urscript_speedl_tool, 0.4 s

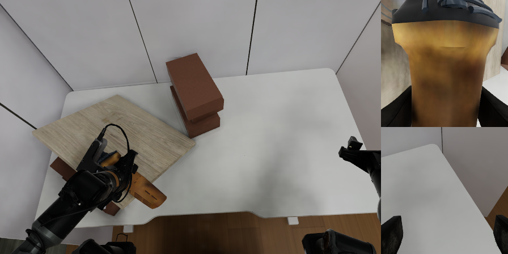R 391 591 239, 30 56 77, 93 0 -37, 85. L -245 642 200, -1 92 40, 55 -32 77, 56. Camera 859, -9 88 47, 99 10 0

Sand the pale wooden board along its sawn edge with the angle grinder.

speedl(in_tool([0.000, 0.000, 0.000, 0.00, 0.00, 0.00]), a=5) # right
rq_move(38) # right
speedl(in_tool([-0.098, -0.019, -0.051, -0.06, -0.25, 0.23]), a=5) # left
rq_move(217) # left
